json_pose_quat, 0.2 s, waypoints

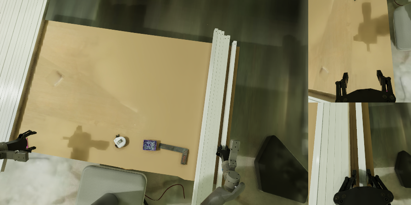R 478 -614 46, 63 2 -78, 2 -100 -1, 25. L 333 328 183, 38 -47 -80, -91 -3 -42, 71. Camera 360 -260 1466, 20 4 -98, 18 -98 0
{"right": {"position": [0.478, -0.614, 0.046], "rotation": [0.007, -0.943, -0.006, -0.334], "gripper": 0.025}, "left": {"position": [0.333, 0.328, 0.183], "rotation": [0.019, 0.644, -0.696, 0.318], "gripper": 0.071}}

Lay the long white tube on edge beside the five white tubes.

{"right": {"position": [0.462, -0.618, 0.091], "rotation": [0.003, -0.925, -0.007, -0.380], "gripper": 0.027}, "left": {"position": [0.334, 0.328, 0.183], "gripper": 0.072}}
